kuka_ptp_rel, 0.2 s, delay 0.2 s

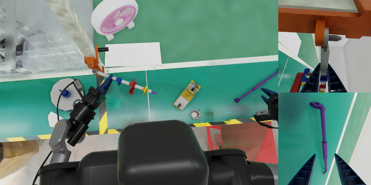R joints 14 -71 21 -51 6 -44 -123, 263 -594 60, 70 16 -69, 64 29 71, 44. L joints 14 27 -17 -102 -36 -29 -57, 365 102 182, 77 -63 -1, 6 6 100, 14. Camera 129 3 1147, 17 -1 -99, -8 -100 0

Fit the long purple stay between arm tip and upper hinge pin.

R: GRIP(44.5)
L: GRIP(0.0)
